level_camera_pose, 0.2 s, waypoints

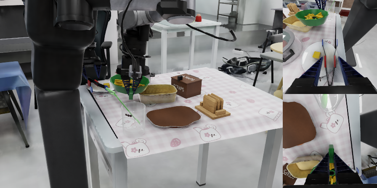R -44 416 1039, -6 100 -3, -99 -7 -9, 15. L -234 437 1301, 33 56 -76, -89 -8 -45, 56. Camera 495, 0 37 93, 100 1 0
R489604510494600497401493491015 L441609575533556424411492455056

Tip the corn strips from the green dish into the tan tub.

R488603515490600500401490507000 L441609575533556424411492455057
